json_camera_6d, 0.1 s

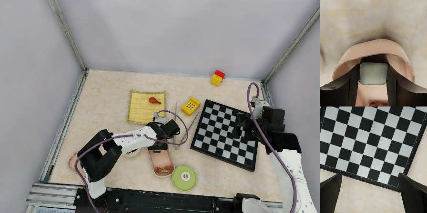R 364 107 814, 2 -14 99, 100 7 -1, 86. L -14 202 956, -5 19 98, 100 2 5, 40. Camera 943, 2 -53 -85
{"right": {"position": [0.364, 0.107, 0.814], "rotation": [0.065, -0.988, -0.140, 0.998, 0.067, -0.010], "gripper": 0.086}, "left": {"position": [-0.014, 0.202, 0.956], "rotation": [0.012, -0.981, 0.194, 0.999, 0.021, 0.047], "gripper": 0.040}}

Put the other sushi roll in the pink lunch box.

{"right": {"position": [0.364, 0.107, 0.814], "rotation": [0.065, -0.988, -0.141, 0.998, 0.067, -0.010], "gripper": 0.086}, "left": {"position": [-0.017, 0.199, 0.959], "rotation": [0.007, -0.983, 0.185, 0.998, 0.019, 0.065], "gripper": 0.000}}
